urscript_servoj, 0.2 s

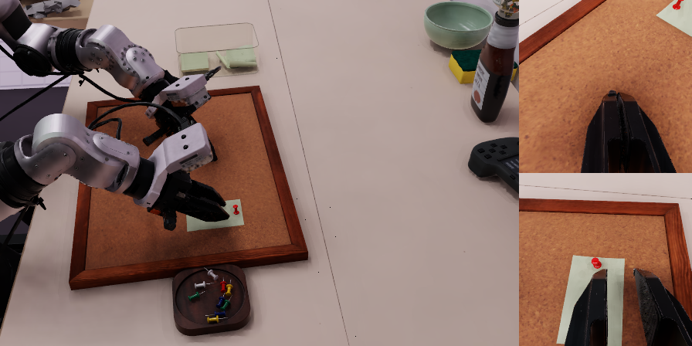R joints -32 -21 -5 -11 22 68 1, 380 -175 47, 79 11 -60, 14 -99 0, 20. L joints -41 4 -22 8 -7 52 -14, 368 -32 22, 61 -54 -58, -67 -74 -1, 0. Camera 396 -746 592, 5 76 -65, 100 -8 -1
servoj([-0.5562, -0.3745, -0.0816, -0.1884, 0.3774, 1.1916, 0.0123]) # right
rq_move(193) # right
servoj([-0.7134, 0.0636, -0.3850, 0.1325, -0.1277, 0.9145, -0.2415]) # left
rq_move(255) # left

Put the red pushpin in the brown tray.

servoj([-0.5927, -0.3540, -0.0609, -0.1747, 0.3791, 1.2315, -0.0034]) # right
rq_move(191) # right
servoj([-0.7084, 0.0635, -0.3914, 0.1453, -0.1289, 0.9352, -0.2439]) # left
